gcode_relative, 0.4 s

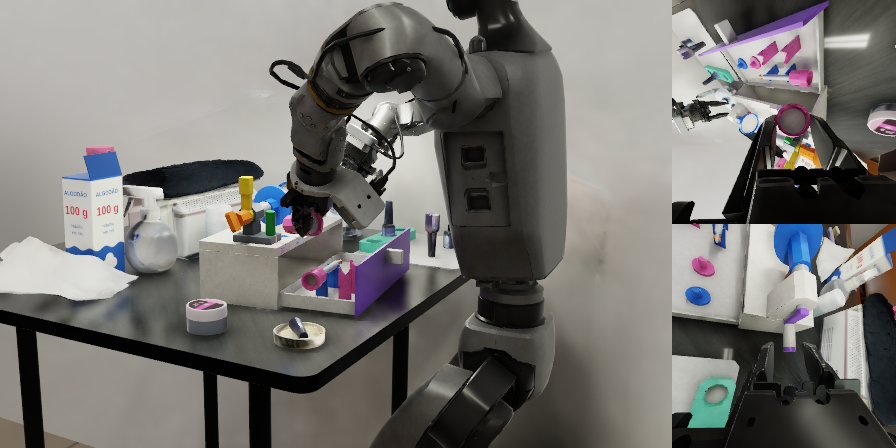R 332 -159 114, 31 66 -69, 86 13 50, 32. L 195 133 130, 39 -54 -74, 19 84 -51, 33. Camera -322 1008 340, 47 -86 -21, -88 -48 1

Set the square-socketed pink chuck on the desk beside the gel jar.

T1 G91 G1 X0.0 Y0.0 Z0.0 A0.0 B0.0 C0.0 S32.6
T2 G91 G1 X18.1 Y50.9 Z-41.8 A15.2 B-6.2 C-22.2 S0.0
